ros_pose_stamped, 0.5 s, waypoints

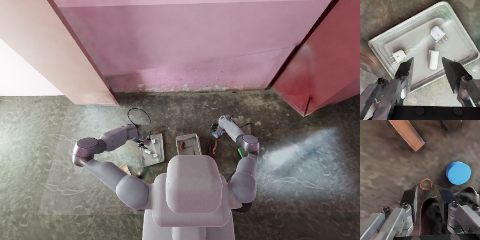R 527 -299 15, 3 -3 -100, 66 75 0, 27. L 391 306 160, -4 -24 -97, -94 33 -4, 42. Camera -27 28 1550, 42 1 -91, -1 -100 -2
right_pose: {position: {x: 0.5274, y: -0.2989, z: 0.0154}, orientation: {x: 0.355, y: 0.935, z: -0.010, w: 0.019}}
right_gripper: {position: 0.0268}
left_pose: {position: {x: 0.3908, y: 0.3056, z: 0.1595}, orientation: {x: 0.573, y: -0.810, z: 0.089, w: 0.087}}
left_gripper: {position: 0.0422}

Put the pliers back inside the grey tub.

right_pose: {position: {x: 0.4676, y: -0.2685, z: 0.0554}, orientation: {x: 0.247, y: 0.969, z: -0.002, w: 0.012}}
right_gripper: {position: 0.0296}
left_pose: {position: {x: 0.3911, y: 0.3054, z: 0.1597}, orientation: {x: 0.573, y: -0.810, z: 0.089, w: 0.087}}
left_gripper: {position: 0.0427}
